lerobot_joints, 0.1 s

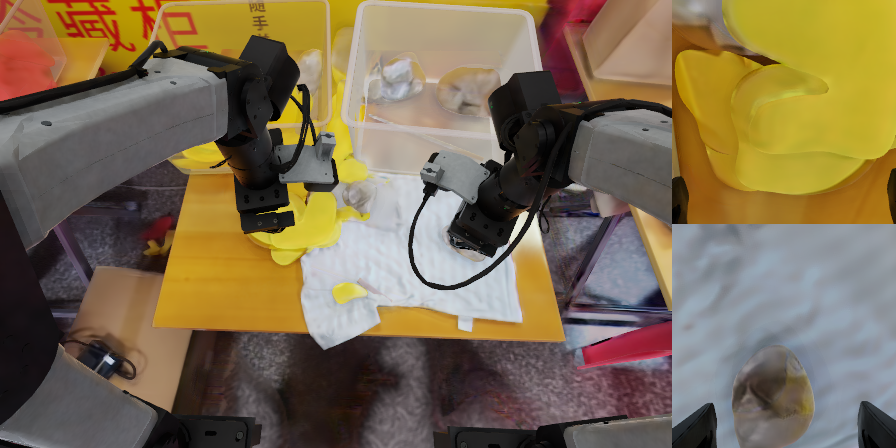R joints 9 95 59 -45 -6 -54, 309 -165 52, 15 14 -98, 88 -46 7, 70. L joints -19 102 73 -53 -2 60, 334 125 70, 13 -1 -99, -97 -21 -13, 97. Camera 48 9 551, 45 3 -89, 4 -100 -2
{"right_j1.pos": 8.6, "right_j2.pos": 94.5, "right_j3.pos": 59.3, "right_j4.pos": -45.2, "right_j5.pos": -6.3, "right_j6.pos": -53.5, "right_grip.pos": 72, "left_j1.pos": -18.7, "left_j2.pos": 101.7, "left_j3.pos": 72.8, "left_j4.pos": -53.4, "left_j5.pos": -1.8, "left_j6.pos": 59.9, "left_grip.pos": 99}

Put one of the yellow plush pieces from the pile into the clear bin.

{"right_j1.pos": 8.4, "right_j2.pos": 94.8, "right_j3.pos": 58.3, "right_j4.pos": -44.6, "right_j5.pos": -7.5, "right_j6.pos": -54.6, "right_grip.pos": 72, "left_j1.pos": -19.2, "left_j2.pos": 104.2, "left_j3.pos": 70.5, "left_j4.pos": -52.3, "left_j5.pos": -1.3, "left_j6.pos": 61.9, "left_grip.pos": 100}
